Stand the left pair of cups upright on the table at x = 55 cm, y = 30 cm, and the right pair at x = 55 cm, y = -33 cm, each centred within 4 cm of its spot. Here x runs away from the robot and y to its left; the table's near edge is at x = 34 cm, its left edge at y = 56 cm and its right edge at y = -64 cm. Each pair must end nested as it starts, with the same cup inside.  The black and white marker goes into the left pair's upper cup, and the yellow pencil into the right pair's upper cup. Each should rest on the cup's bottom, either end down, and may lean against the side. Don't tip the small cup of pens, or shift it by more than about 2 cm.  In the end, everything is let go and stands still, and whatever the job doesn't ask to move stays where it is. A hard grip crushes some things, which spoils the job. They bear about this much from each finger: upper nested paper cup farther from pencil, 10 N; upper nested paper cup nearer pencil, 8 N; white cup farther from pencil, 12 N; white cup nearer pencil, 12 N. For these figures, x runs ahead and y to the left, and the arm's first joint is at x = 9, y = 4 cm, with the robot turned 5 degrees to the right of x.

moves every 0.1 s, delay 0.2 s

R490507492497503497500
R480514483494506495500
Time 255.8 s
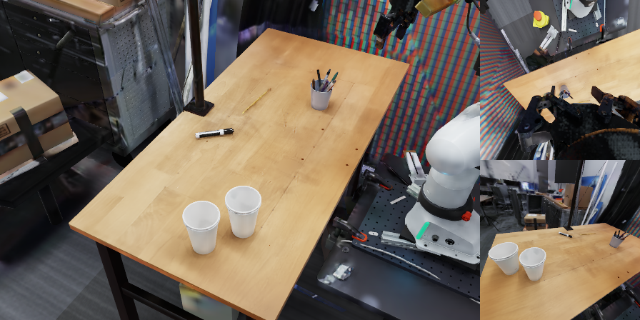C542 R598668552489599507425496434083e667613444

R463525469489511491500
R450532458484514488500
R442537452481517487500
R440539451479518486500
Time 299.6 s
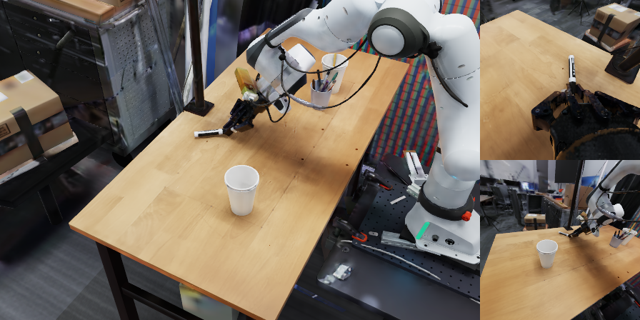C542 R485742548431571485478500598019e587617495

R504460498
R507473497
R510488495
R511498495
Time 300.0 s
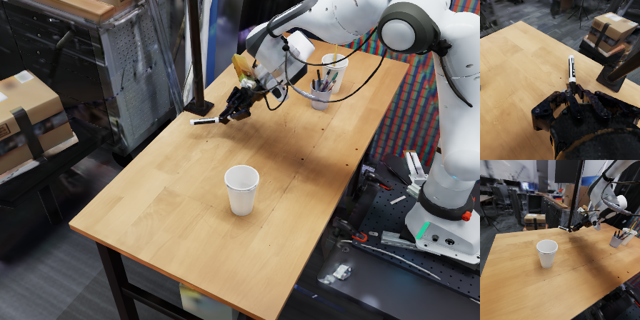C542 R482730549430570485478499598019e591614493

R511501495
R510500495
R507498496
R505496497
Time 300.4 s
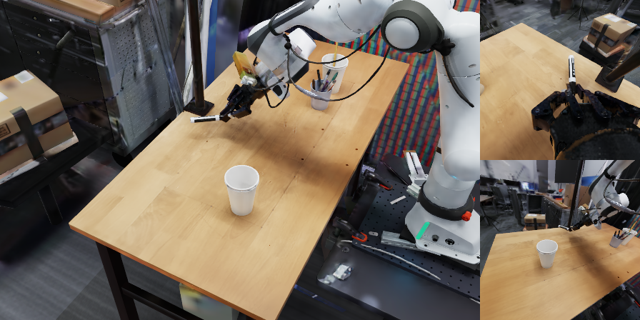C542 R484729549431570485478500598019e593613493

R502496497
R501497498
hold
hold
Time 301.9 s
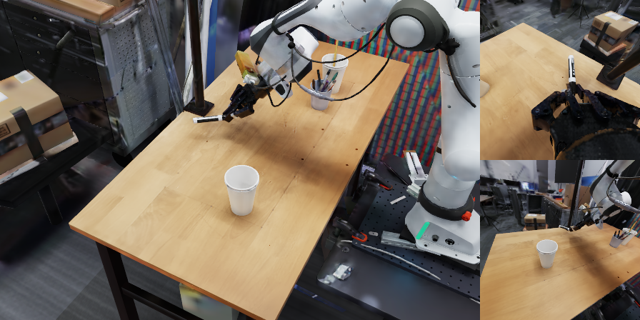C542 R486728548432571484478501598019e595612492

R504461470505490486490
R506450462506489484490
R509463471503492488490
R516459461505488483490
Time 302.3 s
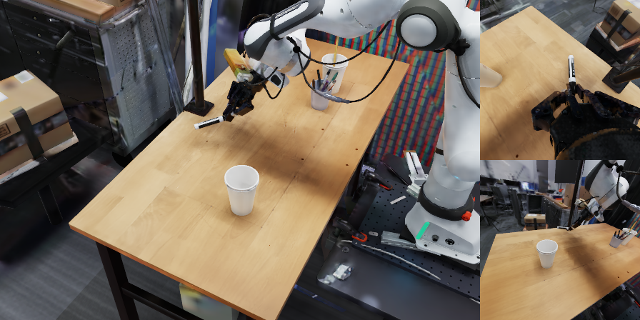C542 R487723542445582482468500595019e597610489

R519453452507485478490
R521445442511481473490
R519437436514480472490
R518437434516480473490
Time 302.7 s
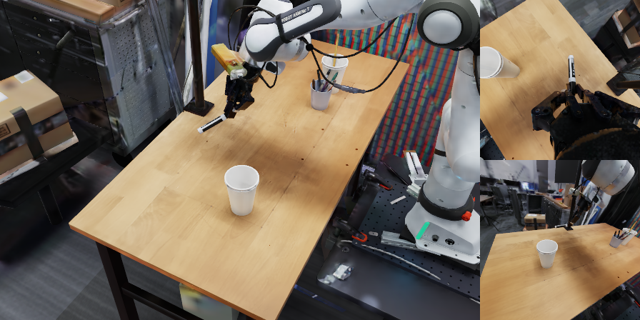C542 R490711530466593484454499589019e605605484

R518441434518480473490
R518448435520480473490
R517453436522480474490
R516462437524480475490
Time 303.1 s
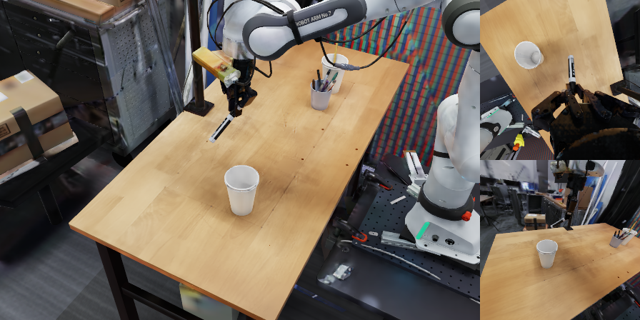C542 R495693509495600498435499576019e611603478

R514468437525479476490
R511487443524481478490
R507503448523482480490
R503528463517487485490
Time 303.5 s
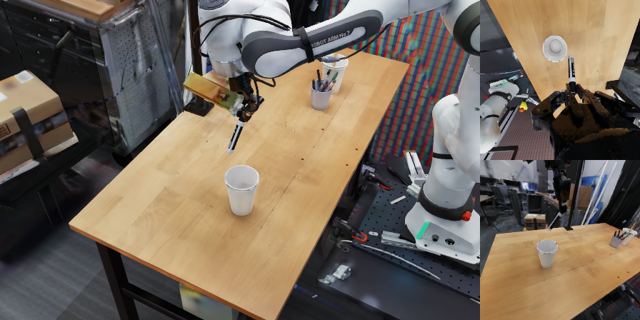C542 R501681489515596525420497560019e609603472

R499546477511492489490
R498558490506496492490
R498564497502498495490
R498560499500499497490
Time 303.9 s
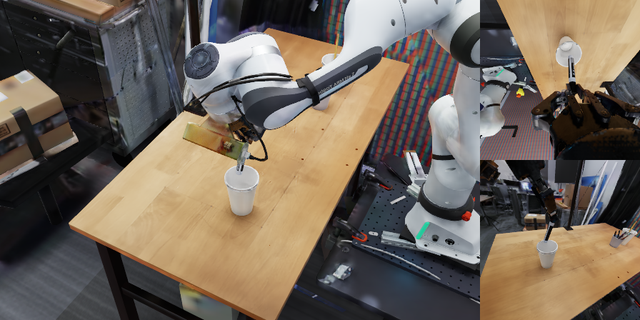C542 R502689475522587544413498549019e602606467

R499553497
R501538498
R501527498
R502514499
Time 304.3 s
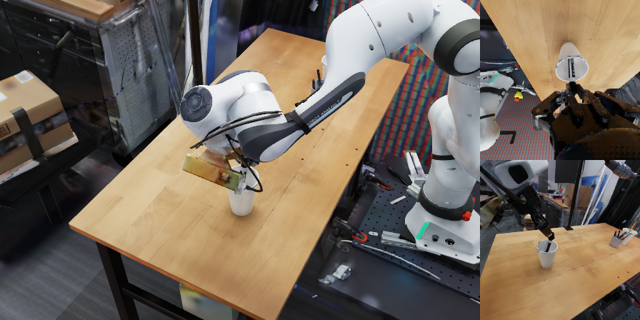C542 R502705475525585546413499549019e596609465

R501506499
R501502500
hold
hold
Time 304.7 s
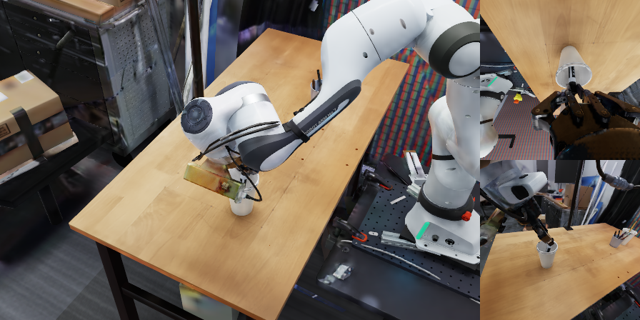C542 R502712474525585546413499549019e594610465

hold
hold
R502501499
R502501499
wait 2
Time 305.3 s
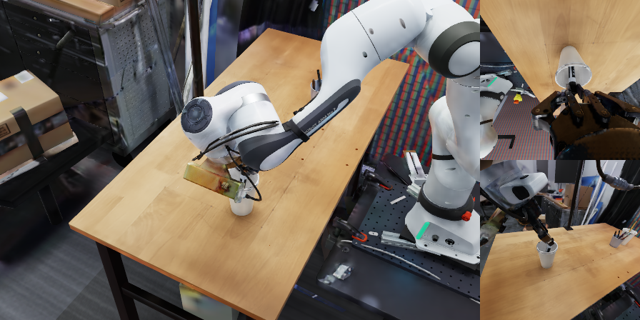C542 R502712474525585546413499549019e594610465

hold
hold
hold
R501498499500500500517
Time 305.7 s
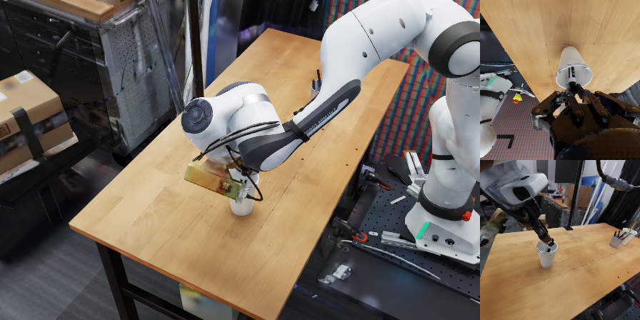C542 R502712474525585546412500548019e594610465

R501498499499500500517
R500490496500500500517
R498482494500500500510
R496469489
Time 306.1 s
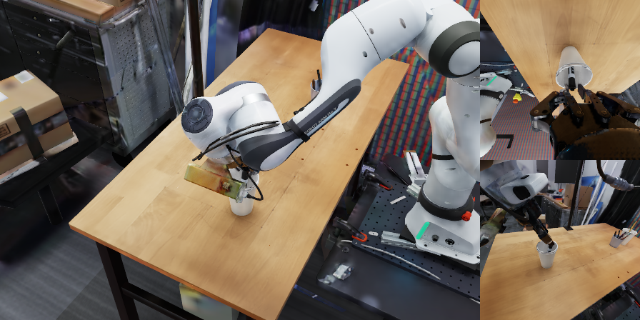C542 R502712474525585546412500547030e594610465

R494458486
R497449484500501498540
R499445483500501498540
R505445484500501498540
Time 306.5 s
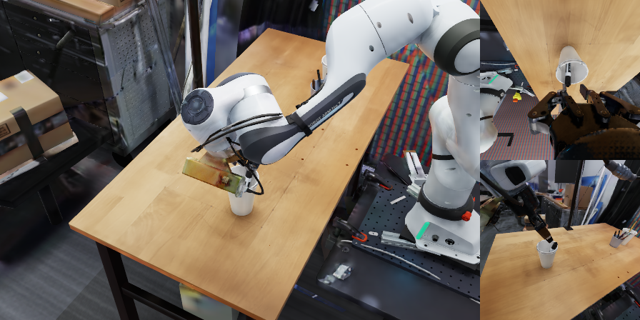C542 R500704472523586546411499546037e596609465

R510446485500502498536
R512453487500502497527
R512460489499502497519
R508475492499501497510
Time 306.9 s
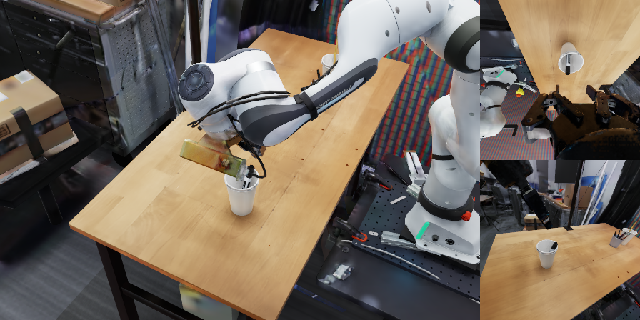C542 R501688469522586546411498546069e600607465

R505487494500501497500
R503495495500502497500
R502499495500502497500
R501499496500502497500
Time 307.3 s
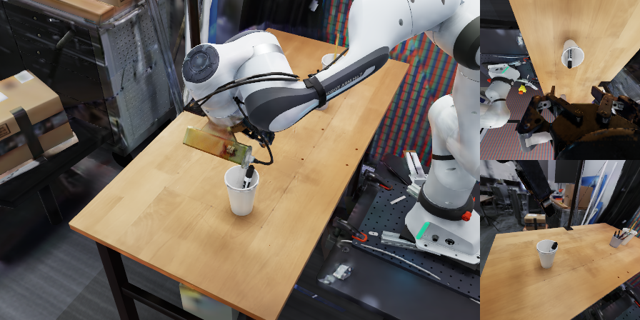C542 R504680468522586546411498546083e602606465

R501499495500502497500
R499500496
R497500497
R496501499
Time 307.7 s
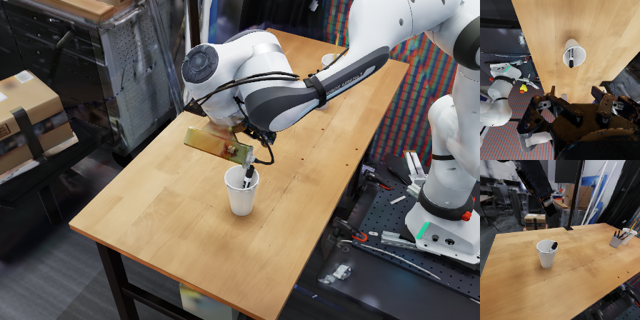C542 R505680467524586546411500546083e602606465

R497501500
hold
hold
hold
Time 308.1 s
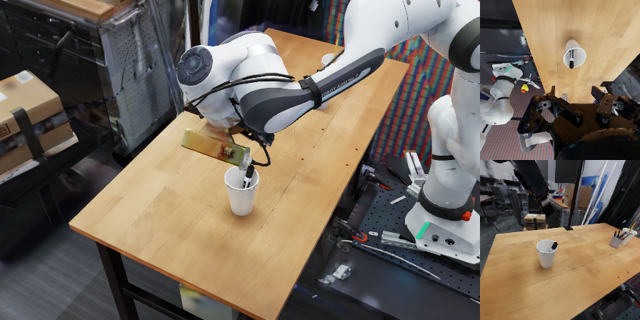C542 R504680466525585546412501547083e600607464

hold
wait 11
R502501500
R502501500
R502501500
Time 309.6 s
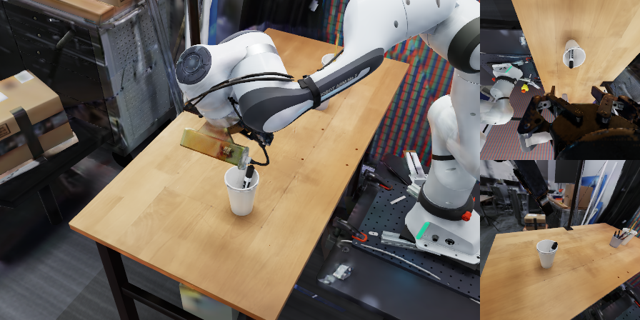C542 R504680466525585546412501547083e600607464

R501501500
hold
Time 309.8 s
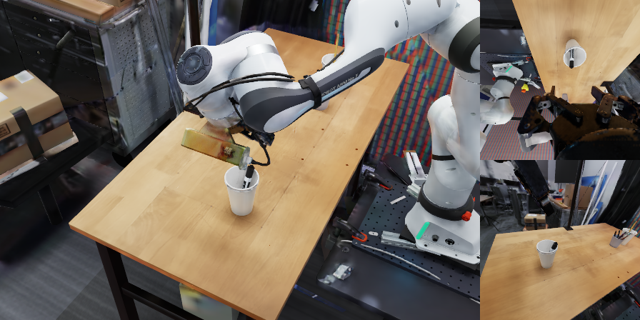C542 R504680467525585546412501547083e600607464

done
